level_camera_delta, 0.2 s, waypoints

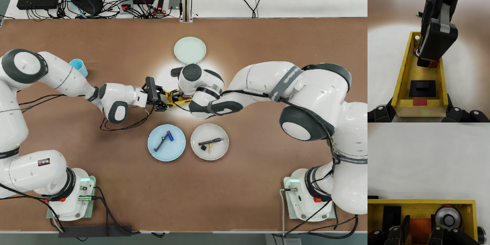R -2 1017 537, -8 96 26, 97 1 25, 35. L -82 1037 519, 78 59 18, 21 1 -98, 71. Camera 1055, -1 94 35, 100 1 0

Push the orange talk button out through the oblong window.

R510501481500503498465 L500509496499501501460
